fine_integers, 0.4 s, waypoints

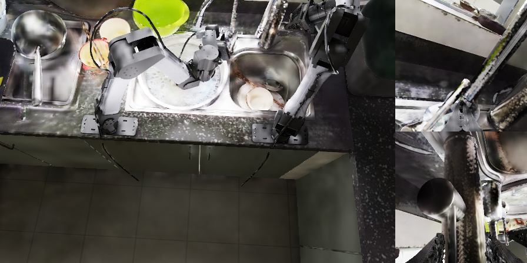R 376 -319 144, 20 66 -73, -95 31 2, 37. L 326 -86 119, 93 -34 -11, -26 -87 41, 0. Camera -349 -32 981, 33 2 -94, 6 -100 0
37579,-31944,14353,-14464,20104,5985,3686,32609,-8556,11930,20280,825,16791,0

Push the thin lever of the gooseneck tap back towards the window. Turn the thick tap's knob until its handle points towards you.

38500,-32161,15367,-14540,19658,5018,264,35740,-7673,11698,20283,322,16470,0
